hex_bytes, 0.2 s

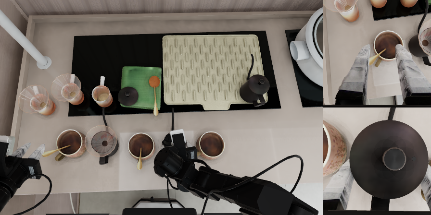R 55 795 117, -12 77 62, 98 1 19, 74. L -324 631 86, 7 67 74, 100 0 -9, 33. Camera 853, 1 95 30, 100 -1 0

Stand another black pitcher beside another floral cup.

8237FE7E481881B819ABE800800800800800800A9C
